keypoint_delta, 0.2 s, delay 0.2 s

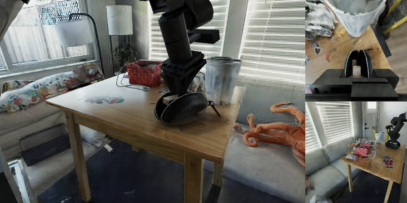R 65 178 450, 31 92 23, 58 1 -82, 21. Camera 244, 0 40 92, 100 1 0

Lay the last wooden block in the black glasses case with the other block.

R509517508516497485492497520
